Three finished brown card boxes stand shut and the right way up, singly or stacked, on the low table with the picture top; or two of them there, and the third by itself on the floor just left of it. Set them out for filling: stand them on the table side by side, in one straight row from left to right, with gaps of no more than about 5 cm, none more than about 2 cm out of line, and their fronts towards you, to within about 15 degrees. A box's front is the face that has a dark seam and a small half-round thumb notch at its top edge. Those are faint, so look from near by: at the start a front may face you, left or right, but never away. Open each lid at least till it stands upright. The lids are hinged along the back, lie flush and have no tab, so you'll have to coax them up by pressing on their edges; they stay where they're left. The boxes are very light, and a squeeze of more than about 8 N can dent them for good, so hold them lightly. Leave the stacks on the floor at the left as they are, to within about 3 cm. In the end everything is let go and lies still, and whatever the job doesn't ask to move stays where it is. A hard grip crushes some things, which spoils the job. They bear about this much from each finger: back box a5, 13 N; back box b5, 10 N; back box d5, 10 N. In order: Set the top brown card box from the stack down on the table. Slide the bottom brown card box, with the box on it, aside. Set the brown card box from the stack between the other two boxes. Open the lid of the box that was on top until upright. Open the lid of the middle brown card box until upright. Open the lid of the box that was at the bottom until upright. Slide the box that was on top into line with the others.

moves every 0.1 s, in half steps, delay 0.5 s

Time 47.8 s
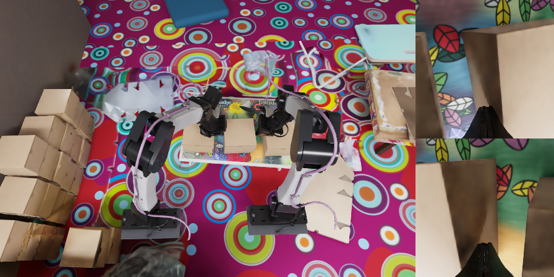C563 R542715364456590503590544494000 L509716368544590506590457492000

R505488496 L492490497498498501500
R512478491 L484482493
R513464490 L480468493
R515452494 L477456492
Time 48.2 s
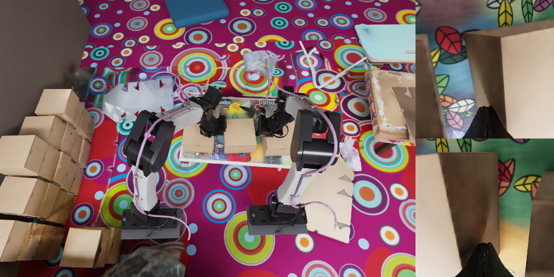C563 R543716363455589502589545493000 L508716368544590507590457492000

R514440508506496498500 L483438496
R516434519508496499500 L491422504
R521446509519496493500 L527428513509502495500
R525462486528496489500 L558444516512500493500
R522474474529494487500 L566462511510500494500
R528480478535494484500 L581476509508498493500
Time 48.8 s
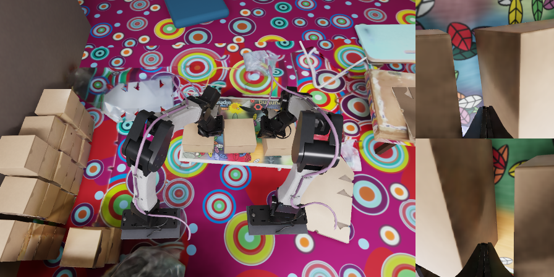C563 R545711362455589500589545491000 L505715368542591505591459494000

R533484491540494480500 L586488516508496493500
R535488495540494480500 L577492522508494493500
R535486495541494480500 L582490524510494492500
R536488499545492478500 L587484526512492491500
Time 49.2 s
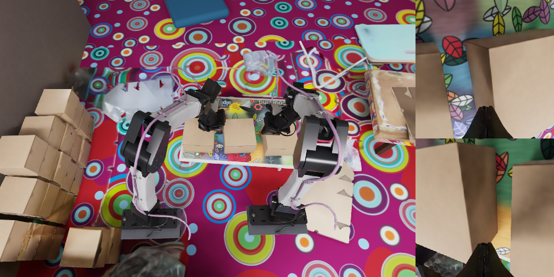C563 R547706358457590508590544496000 L512707371544589509590457490000

R534490500541494480500 L583482526512492491500
R536492499543492477500 L587484524511494489500
R539492500544492476500 L587486524511494489500
R536494499543494477500 L583486526509494490500
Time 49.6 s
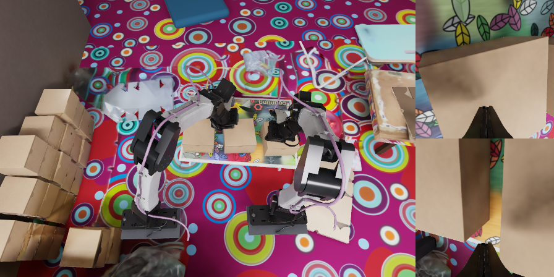C563 R550705354461590518592540502000 L522708373546588511589455489000

R536496499543494477500 L586486522512494491500
R534498500545492478500 L589484524512494491500
R533498502543492479500 L581484520510494492500
R530498501546490480500 L585484521509494490500
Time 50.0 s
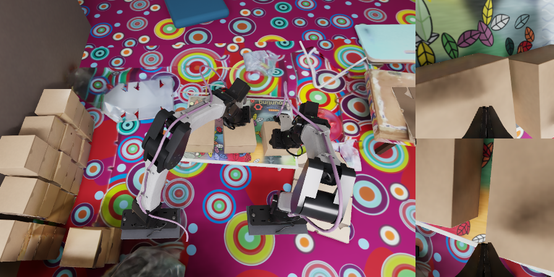C563 R554706349466588532594533510000 L535707377549586517587453487000

R529496504546490480500 L581486520509492490500
R529496502544490481500 L576488518508494493500
R520490512534490482500 L552492508505494496500
R517486515532488483500 L543494505503494497500
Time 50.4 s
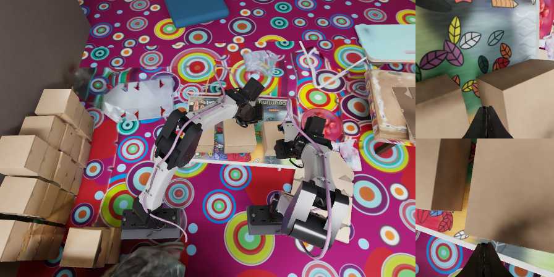C563 R559709344473584547596522515000 L550707380552583522585451484000

R517486515528490485500 L534494504501494497500
R518490508527492487500 L536492505503496497500
R516490509525494488500 L533496502
R513488510524494489500 L529496497
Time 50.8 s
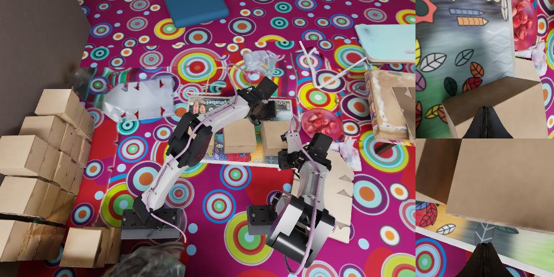C563 R562711341477578558597515519000 L561706384555579526584448483000

R511488511521494488500 L526496496499496498500
R513486512521494488500 L524498495
R513488510519494488500 L521498494500496500500
R513488510519496488500 L524498495
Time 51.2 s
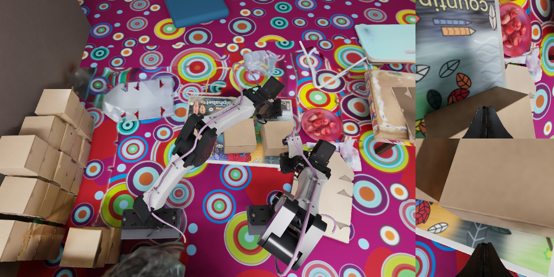C563 R564712340478574563597511521000 L565705385555578529583447482000

R511488511515496490500 L519498493
R509486512513496490500 L512498493
R510486513512496493500 L507498491
R508486514510498494500 L506498493
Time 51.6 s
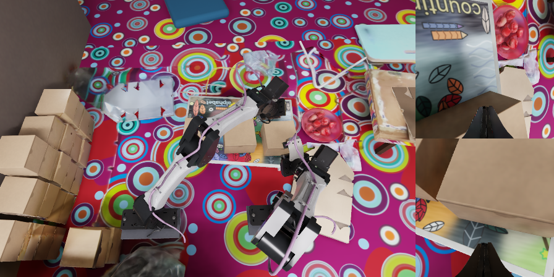C563 R565713339479571567597507523000 L568705386556577530583447482000

R508486514510498494500 L506496493
R507488512510498494500 L506498493
R506490510507498495500 L504500494
R505492507505498496500
